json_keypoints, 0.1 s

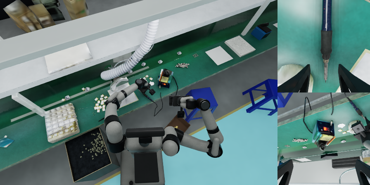R 280 -254 334, 58 0 -82, 2 100 1, 89. L 511 -48 58, 1 0 -100, -71 70 0, 40. Camera -169 36 1267, 48 -2 -87, -5 -100 0
{"right": {"points": [210.9, -254.0, 432.2, 279.4, -309.0, 333.9, 281.4, -199.8, 334.9]}, "left": {"points": [510.0, -48.6, 177.7, 489.4, -27.1, 57.6, 532.5, -69.3, 57.8]}}

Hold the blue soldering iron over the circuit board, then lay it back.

{"left": {"points": [497.1, -57.0, 159.1, 475.3, -35.1, 39.2, 519.3, -78.5, 39.1]}}
